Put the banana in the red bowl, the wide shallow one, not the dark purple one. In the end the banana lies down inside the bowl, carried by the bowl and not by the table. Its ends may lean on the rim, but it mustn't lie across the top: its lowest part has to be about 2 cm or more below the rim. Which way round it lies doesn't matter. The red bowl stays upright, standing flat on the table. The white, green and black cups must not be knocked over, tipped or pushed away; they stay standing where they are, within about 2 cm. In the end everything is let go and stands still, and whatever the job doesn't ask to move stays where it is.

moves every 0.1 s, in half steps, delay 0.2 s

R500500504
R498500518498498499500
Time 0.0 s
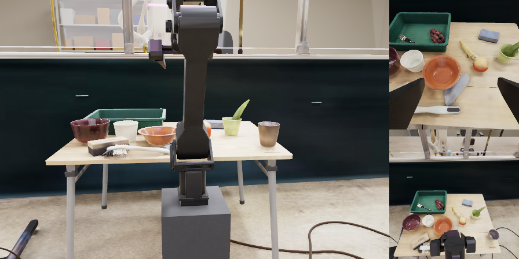C513 R487506493489564576599501514087

R498502538496496500500
R497504559496494500500
R495512577493494500500
R496520591491492499500
R498530602490492501500
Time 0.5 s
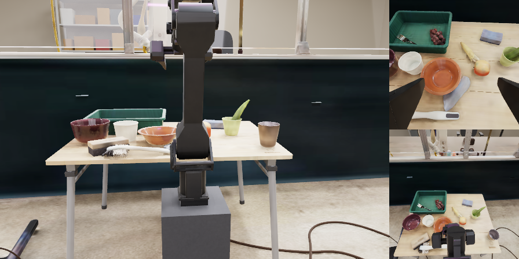C513 R487507502487566574599501516087

R502544611490490501500
R506558616489490503500
R509570616491490504500
R514584612491490504500
R516594604491490504500
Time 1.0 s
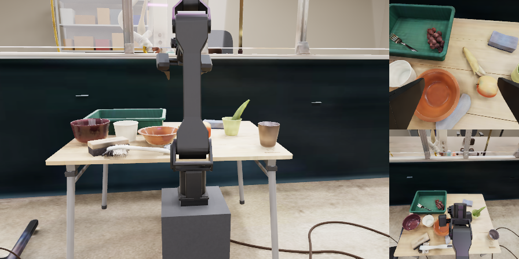C513 R487519528481573566597504524087

R520600594492490502500
R520600582493490503500
R521598569492492505500
R519590554494494506500
R515574540496494502500
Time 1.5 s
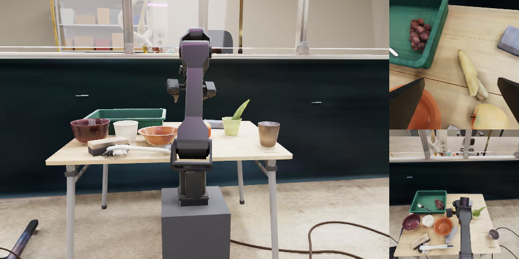C513 R491544552473577558595510531087

R511558528496496502500
R506532518
R503514507
hold
hold
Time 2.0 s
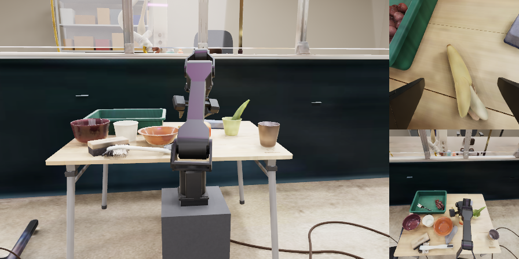C513 R494559559469578554593513534087

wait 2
R498510503500500500480
R493520507500500500480
R489526510500500500493
R489528510498500499508
R490528508498500499493
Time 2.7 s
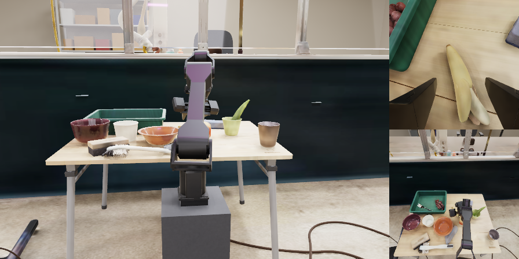C513 R493562560469578554593513534064

R491528511
R491528511
R491526511
R492522509
R493520507
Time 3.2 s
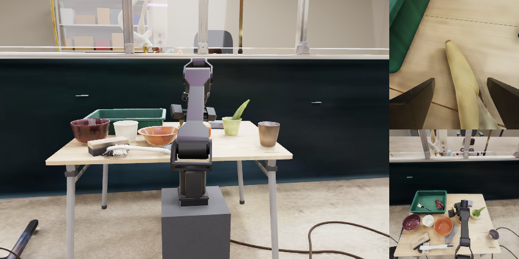C513 R491569562469579553593513534062

R493518507
R495514504500500500485
R499508502500500500485
R499504502500500500472
R500504500500500500484
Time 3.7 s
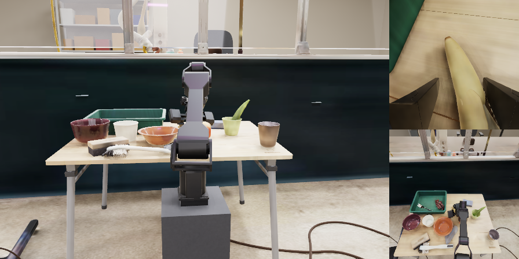C513 R489573564469579553593513534046

R500500500500500500487
hold
hold
hold
R496490502502500501500
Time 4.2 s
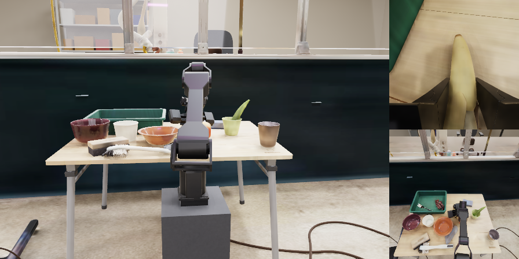C513 R489574564469579553593513534027

R492478505504500500500
R488472504506500501500
R488470504506500501500
R488472504504500500500
R490472505505500499500
R490472505505500499500
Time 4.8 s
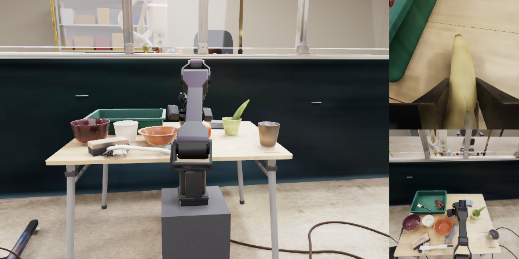C513 R487569565469576556593513535027

R491472504506500501500
R488472504
R488472504504500500500
R488470504507500500500
R489474503
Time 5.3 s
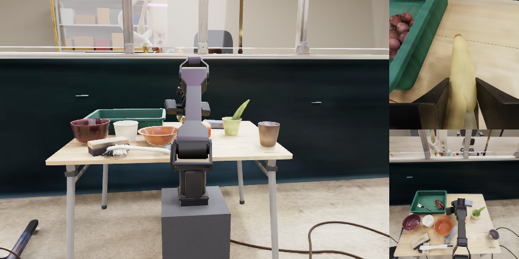C513 R484562566469574560593511535027

R489472503504500500500
R491472504506500501500
R493486503
R499494502
hold
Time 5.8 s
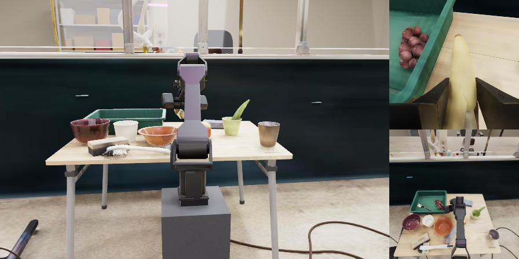C513 R482555567468571563593510536027

hold
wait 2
R487500483493502500500
R463498438474510500500
R434492378454516502500
R424488329443522498500
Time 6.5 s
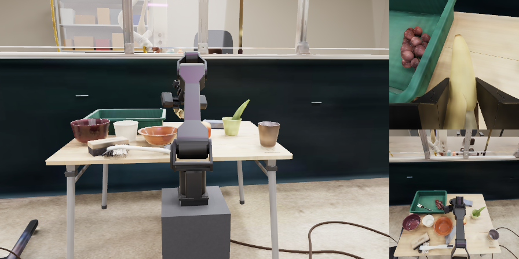C513 R480555565469573561593511534027

R439486308441524492500
R463486323452522487500
R484490380469514490500
R496494449487506494500
R500498488
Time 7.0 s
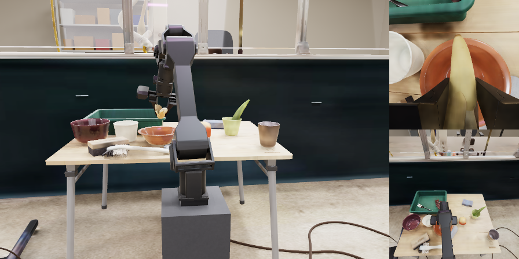C513 R466551525482594529598515511027

hold
hold
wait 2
R499510502
R499524502
R502530501500502500500
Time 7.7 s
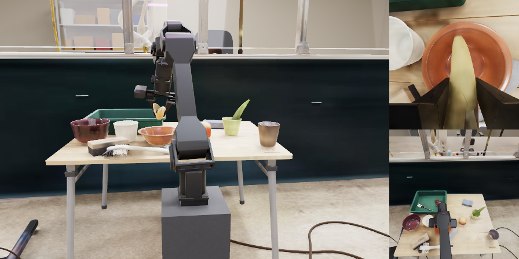C513 R466550521484595526599514509027

R500532500
R500530500500502500500
R500528500
R500528500498502499500
R500530500499502497500
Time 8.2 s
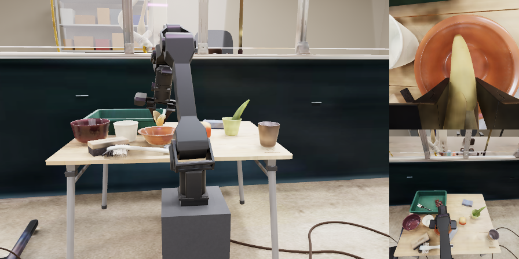C513 R466557521484595526599514508027

R500530500
R500532500500502500500
R500528500
R500524500
R500520500
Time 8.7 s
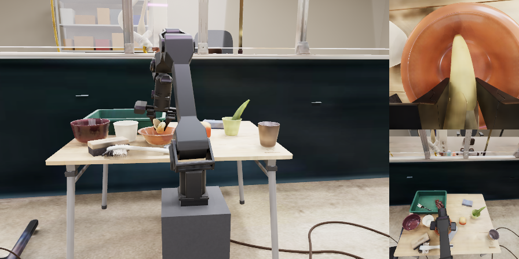C513 R466564521486595527599513507027

R500514500
R500510500
R500504500500502500522
R500502500500502500522
R501502498500500500512
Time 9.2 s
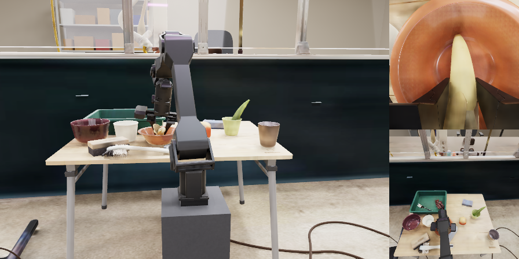C513 R466568521486595527599513506032

hold
hold
hold
hold
R501486498500500500516
R500476496500500500516
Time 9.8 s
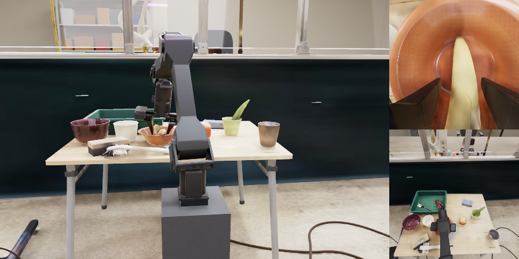C513 R466569521486595527599513506048

R502470497500500500506
R500470496
R502470497
R500478496
R500478496500500500506
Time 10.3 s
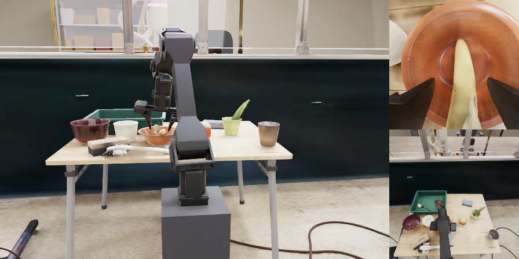C513 R467563520486595527599513506062

R500472496500500500506
R502468497
R502470497
R501470494
R500478496
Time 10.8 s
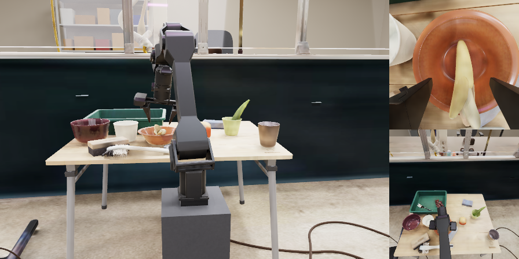C513 R467556519486595527599513506068

R499490497
hold
hold
hold
hold
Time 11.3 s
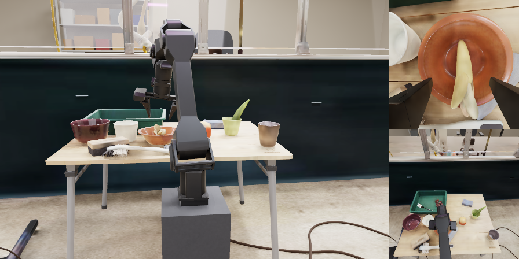C513 R467552518486595527599513506068

hold
hold
hold
hold
hold
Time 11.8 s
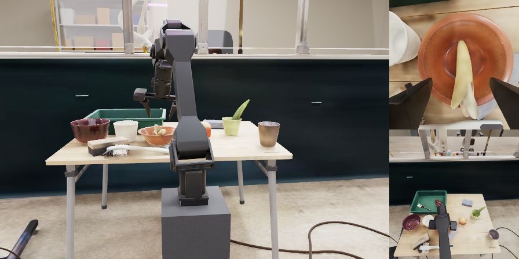C513 R467552518486595526599513506068

hold
hold
hold
hold
hold
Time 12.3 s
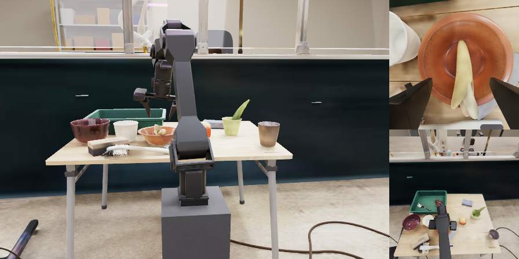C513 R467552518486595526599513506068

done
